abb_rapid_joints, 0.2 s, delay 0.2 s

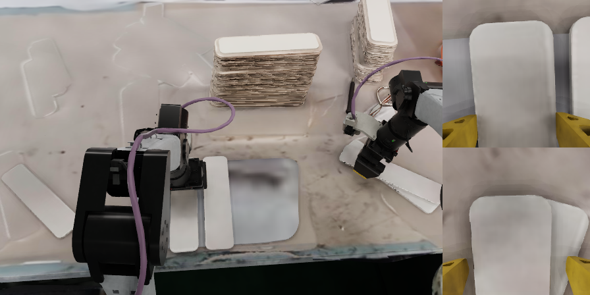R joints 0 137 113 -58 -14 -61, 495 -192 17, 14 25 -96, 88 -48 0, 77. L joints 1 106 63 -26 3 -6, 397 229 19, 35 -4 -94, 9 -99 8, 57. Camera -99 112 769, 63 4 -78, 6 -100 0
T_ROB_R: MoveAbsJ [-0.4,137.1,112.9,-57.7,-14.4,-60.8], vmax, fine, tool0;
T_ROB_R: g_MoveTo 76.9;
T_ROB_L: MoveAbsJ [1.0,106.2,63.2,-26.4,2.8,-5.7], vmax, fine, tool0;
T_ROB_L: g_MoveTo 57.0;

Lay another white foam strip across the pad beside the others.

T_ROB_R: MoveAbsJ [-0.5,137.1,112.7,-58.2,-15.3,-60.7], vmax, fine, tool0;
T_ROB_R: g_MoveTo 63.0;
T_ROB_L: MoveAbsJ [1.1,105.6,63.3,-26.5,2.9,-5.7], vmax, fine, tool0;
T_ROB_L: g_MoveTo 77.3;
